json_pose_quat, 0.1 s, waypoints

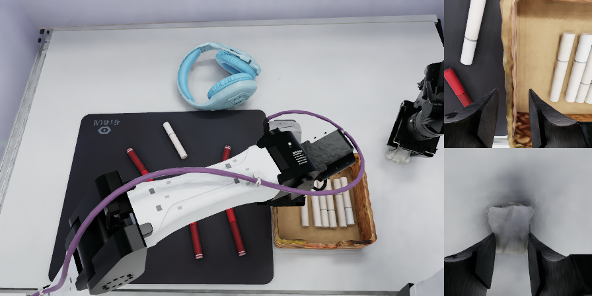R 367 -392 19, 36 -17 -92, -37 -93 3, 37. L 236 -93 65, 38 1 -93, 1 -100 -1, 33. Camera 10 -17 737, 44 5 -89, 2 -100 -4
{"right": {"position": [0.367, -0.392, 0.019], "rotation": [0.052, 0.962, -0.183, 0.196], "gripper": 0.037}, "left": {"position": [0.236, -0.093, 0.065], "rotation": [0.005, -0.981, -0.004, -0.193], "gripper": 0.033}}

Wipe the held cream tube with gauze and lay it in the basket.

{"right": {"position": [0.365, -0.391, 0.017], "rotation": [0.053, 0.963, -0.185, 0.189], "gripper": 0.000}, "left": {"position": [0.240, -0.095, 0.062], "rotation": [0.000, -0.979, -0.009, -0.204], "gripper": 0.034}}
